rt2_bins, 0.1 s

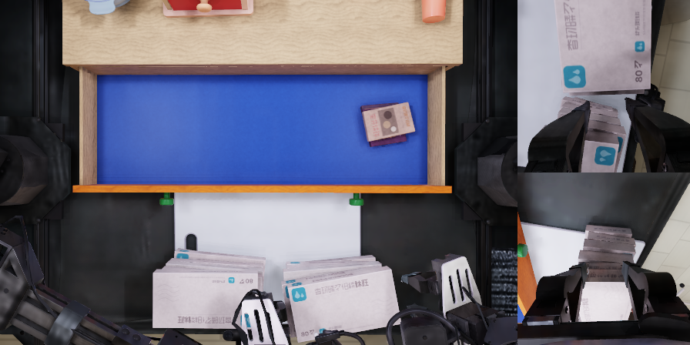R -194 -239 143, -6 34 -94, -98 -19 0, 35. L -236 -32 144, 7 -34 -94, -98 -18 0, 35. Camera 1 -3 755, -1 1 -100, 0 -100 -1

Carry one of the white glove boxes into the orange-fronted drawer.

0 127 130 129 129 130 127 109 128 126 129 128 128 128 109
